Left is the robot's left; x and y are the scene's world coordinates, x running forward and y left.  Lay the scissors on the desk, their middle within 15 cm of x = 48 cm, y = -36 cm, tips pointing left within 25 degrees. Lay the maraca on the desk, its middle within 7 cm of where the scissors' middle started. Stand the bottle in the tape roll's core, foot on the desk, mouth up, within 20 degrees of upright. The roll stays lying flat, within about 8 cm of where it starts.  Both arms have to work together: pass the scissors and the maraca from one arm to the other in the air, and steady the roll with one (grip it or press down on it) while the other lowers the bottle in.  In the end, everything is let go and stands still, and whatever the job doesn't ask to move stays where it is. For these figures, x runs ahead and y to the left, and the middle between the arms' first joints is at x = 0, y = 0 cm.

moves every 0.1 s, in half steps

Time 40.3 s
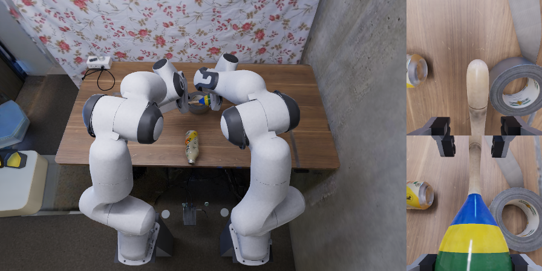C560 R508750447474597497491500600054e537641346 L480750444538593503493500600042e443640345

R500500500500500500490 L505510503
L506512500
L509516502
R500500500500500500504 L507514502
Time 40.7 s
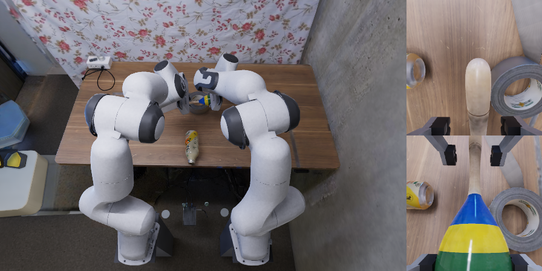C560 R508750447474597497491500600054e537641346 L482753444538593503493500600042e443641346

L504508501500500500460
R500500500500500500490 L502502499499500498460
L502500499499500498473
L502500499500500500486
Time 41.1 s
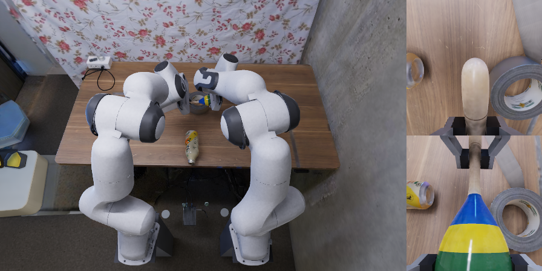C560 R508750447474597497491500600054e537641346 L482753444538592503493500600014e444641347

R500500500502502499504 L502500499500500500486
L502500499500500500486
R500500500500500500490
hold
